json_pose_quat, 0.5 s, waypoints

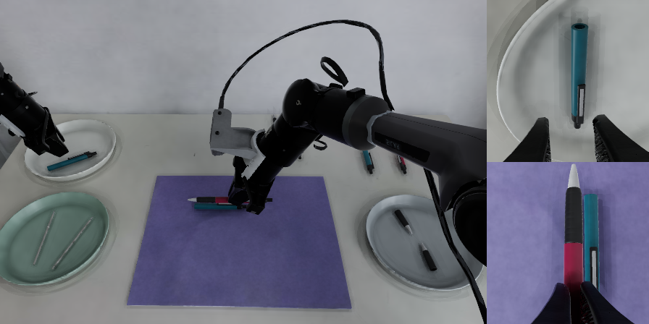R 390 28 60, 2 45 -89, 100 1 2, 10. L 500 372 66, 21 -20 -96, 84 53 8, 27. Camera 15 2 512, 71 3 -70, 3 -100 -1
{"right": {"position": [0.390, 0.028, 0.060], "rotation": [0.156, -0.683, -0.693, -0.169], "gripper": 0.010}, "left": {"position": [0.500, 0.372, 0.066], "rotation": [0.144, 0.484, 0.862, -0.035], "gripper": 0.027}}

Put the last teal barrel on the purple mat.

{"right": {"position": [0.375, 0.040, 0.059], "rotation": [0.181, -0.682, -0.689, -0.163], "gripper": 0.000}, "left": {"position": [0.506, 0.379, 0.067], "rotation": [0.154, 0.488, 0.858, -0.038]}}
